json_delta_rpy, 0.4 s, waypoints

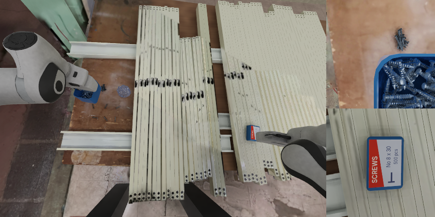R 430 -481 200, -1 0 -100, -22 -98 0, 78. L 688 353 169, 2 4 -100, -18 -98 -4, 3. Camera 427 31 741, 27 -10 -96, -3 -100 9

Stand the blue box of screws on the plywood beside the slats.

{"right": {"position": {"x": 7.3, "y": -7.6, "z": -5.6}, "rotation": {"roll": 0.0, "pitch": -0.8, "yaw": 0.8}}, "left": {"position": {"x": 32.8, "y": 43.5, "z": -33.5}, "rotation": {"roll": -2.3, "pitch": 1.3, "yaw": 9.0}, "grip": 0.00}}
